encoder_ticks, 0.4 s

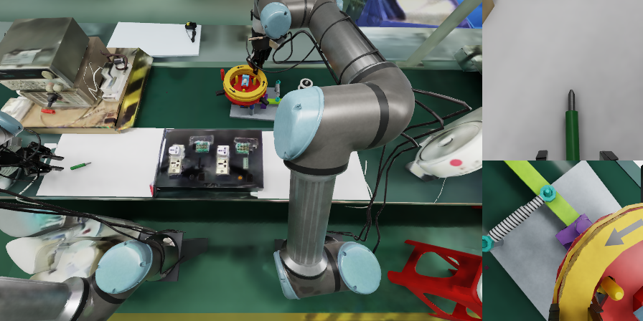R joints 98 -49 56 -96 -89 -39, 742 -67 173, -1 2 -100, -73 68 2, 24. L joints 138 -65 100 -114 -110 -61, 339 745 63, 13 -36 -92, -94 -35 0, 44. Camera 76 1 753, 38 0 -93, 1 -100 0
3162,1491,2680,953,1037,1603,24,3618,1307,3180,755,799,1359,44

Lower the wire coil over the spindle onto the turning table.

3162,1497,2683,947,1038,1603,0,3618,1307,3180,755,799,1359,44
